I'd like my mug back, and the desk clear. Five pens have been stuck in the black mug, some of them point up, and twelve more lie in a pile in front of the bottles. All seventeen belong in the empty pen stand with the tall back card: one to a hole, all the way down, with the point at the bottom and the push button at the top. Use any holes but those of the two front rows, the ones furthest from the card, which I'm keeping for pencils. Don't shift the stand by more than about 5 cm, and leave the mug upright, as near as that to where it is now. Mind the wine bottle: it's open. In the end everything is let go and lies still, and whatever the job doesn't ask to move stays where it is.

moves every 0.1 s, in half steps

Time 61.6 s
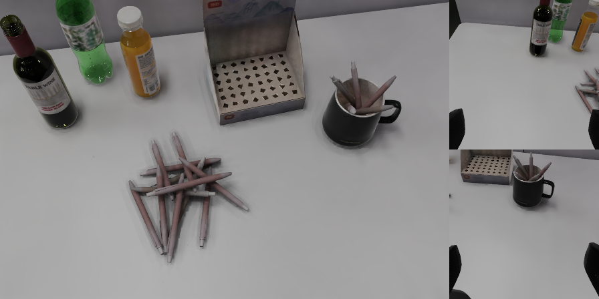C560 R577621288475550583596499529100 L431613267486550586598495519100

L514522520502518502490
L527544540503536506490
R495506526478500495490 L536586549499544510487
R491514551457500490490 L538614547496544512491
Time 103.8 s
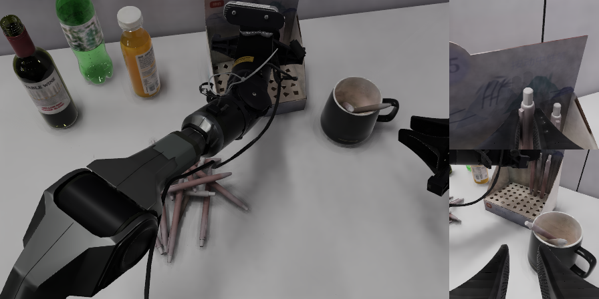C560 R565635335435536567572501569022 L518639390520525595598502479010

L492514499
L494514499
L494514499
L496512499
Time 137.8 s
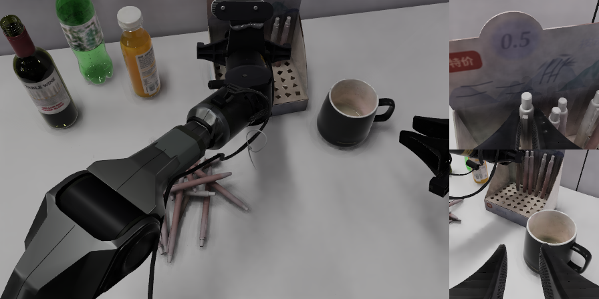C560 R565635335435536567572501569026 L509643388498543590600504500009

L500512500
L498520500
L498526500
L498530502
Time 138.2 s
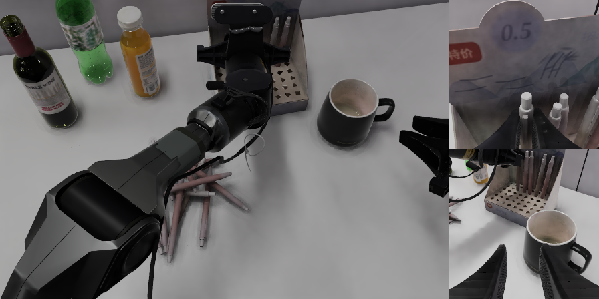C560 R565635335435536567572501569026 L509644388499542591600504500009

L498532502
L498524502498500502514
L498516502500498502508
L496510501500498502505
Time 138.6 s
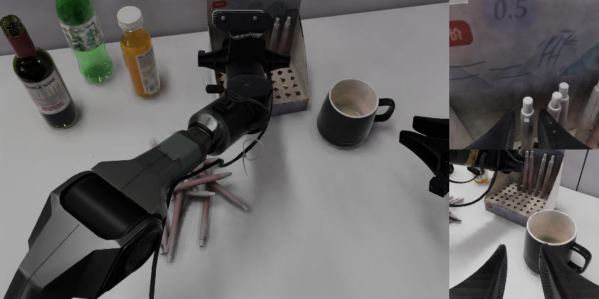C560 R565635335435536567572501569026 L509647388499542591600504499018

L498508502
L498506502
L498506502
L498500484
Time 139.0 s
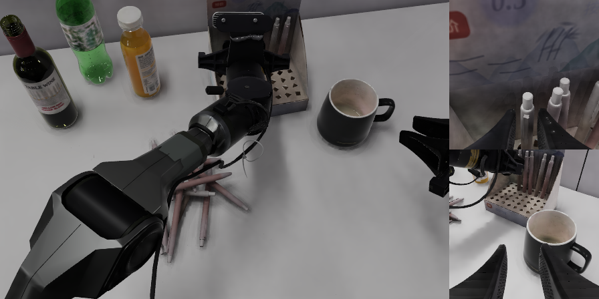C560 R565635335435536567572501569026 L509648388499542591600504499017

L498494467
L487490432488504517500
L480480405477508533500
L464478388461520553500
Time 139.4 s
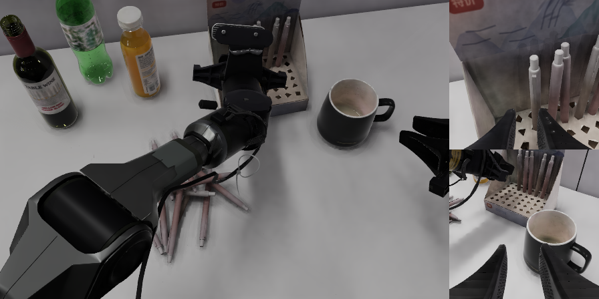C560 R565635335435536567572501569026 L506648377497550587599515495017

L451484385447528564500
L441494381435540562500
L435502379428548557500
L433504378428562545500
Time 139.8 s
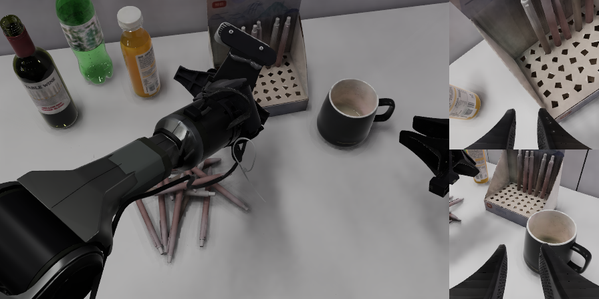C560 R565635335435536567572501569026 L498646358493575566584540464017

L431504380427570533500
L431504380431578515500
L437504379434582499500
L447502384446578483500
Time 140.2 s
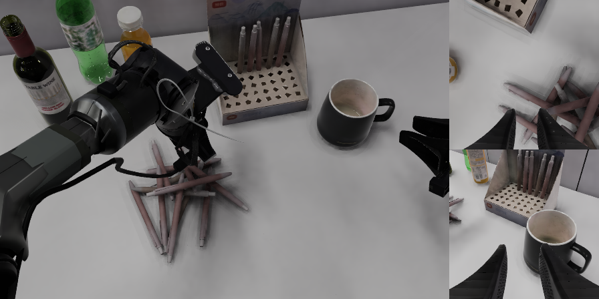C560 R565635335435536567572501569026 L486646340506594532556523421017

L456502391455574474500
L467504413471554474500
L475506428483536478500
L488512454492518485500
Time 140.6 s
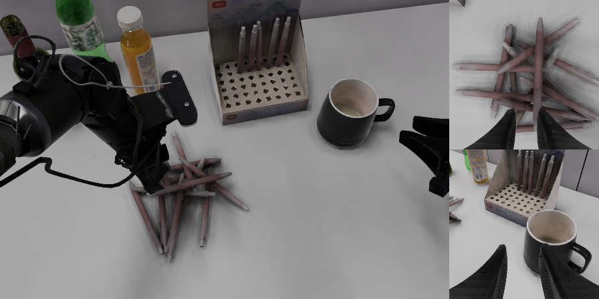C560 R565635335435536567572501569026 L478648326524597511533502406017

L497516473497508490500
L503510490501504494500
L504502499
L504496501
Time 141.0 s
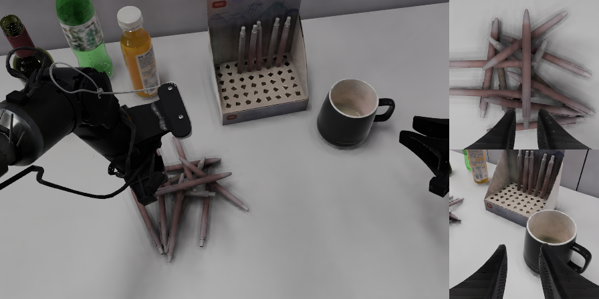C560 R565635335435536567572501569026 L478650324526596509531500405017

L504496501
L504496501
L504496501
L504496501
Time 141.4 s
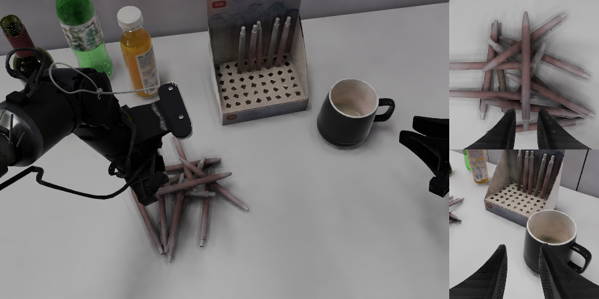C560 R565635335435536567572501569026 L478649324527596509531500405017

L502496500
hold
hold
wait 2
L494536499500500498500
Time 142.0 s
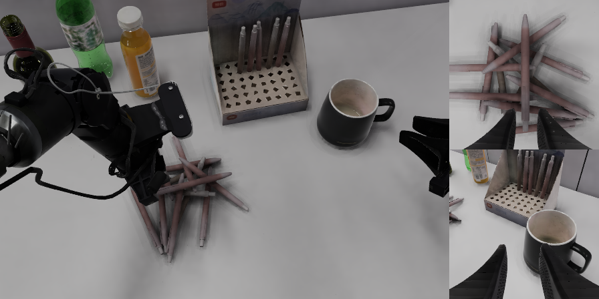C560 R565635335435536567572501569026 L479649324528596509531500405017

L490572499
L490582499
L494578501
L498560502
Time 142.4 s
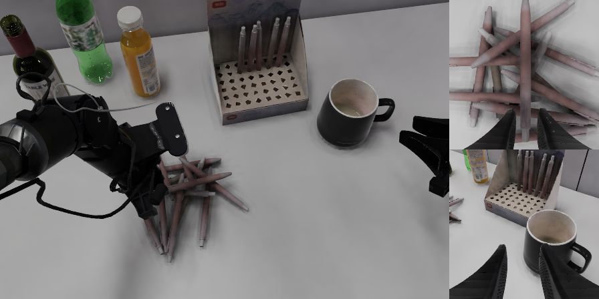C560 R565635335435536567572501569026 L477660323529595510531501405017

L502546502
L502530500
L500520498
L498514498
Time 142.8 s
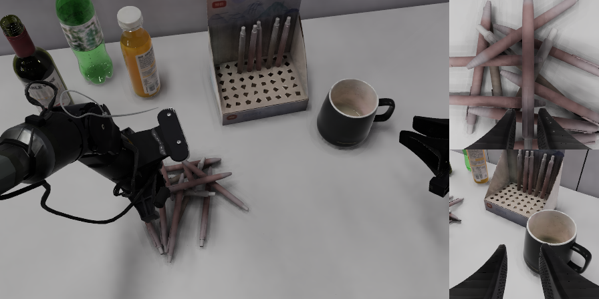C560 R565635335435536567572501569026 L477663324529595511531502405017

L498512498
L499512496
L499512496496500499483
L500510498498500500483
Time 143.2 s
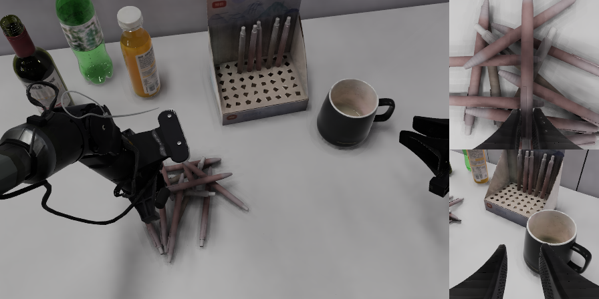C560 R565635335435536567572501569026 L477664324529595510531501405009

L500506498498500500491
L498506498498500500491
L498504498498500500491
L500478498
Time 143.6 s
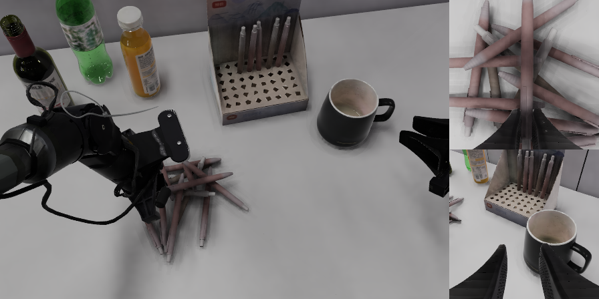C560 R565635335435536567572501569026 L478664324530595510531501405009

L500452498500498500491
L531420506
L562390520504500499491
L597382533
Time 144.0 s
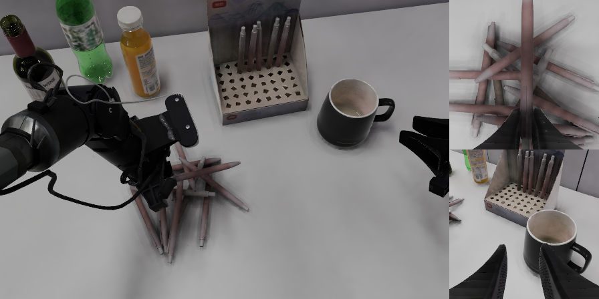C560 R565635335435536567572501569026 L483655326530595510532500405009

L614388535
L580426523
L539464507
L508486499
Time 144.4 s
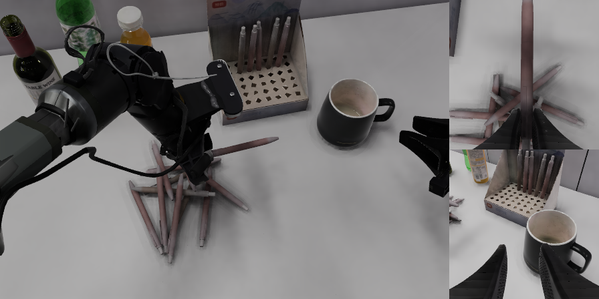C560 R565635335435536567572501569026 L495645329530595510531500405009

L502488502
L504486503
L504484503
L504486503
